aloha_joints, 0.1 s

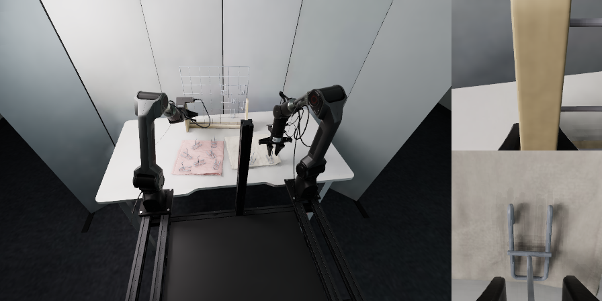R joints 15 94 -41 6 50 8, 205 -232 61, -14 6 -99, 6 -100 -7, 29. L joints -14 119 -62 -15 -24 10, 527 199 110, 86 -12 -49, -12 -99 1, 11. Camera -487 81 780, 71 -8 -70, -11 -99 0
[-0.241, 2.079, -1.086, -0.268, -0.412, 0.172, 0.11, 0.270, 1.637, -0.724, 0.099, 0.865, 0.134, 0.30]

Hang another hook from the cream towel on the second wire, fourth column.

[-0.245, 2.080, -1.084, -0.265, -0.414, 0.176, 0.00, 0.272, 1.664, -0.696, 0.113, 0.804, 0.126, 0.30]
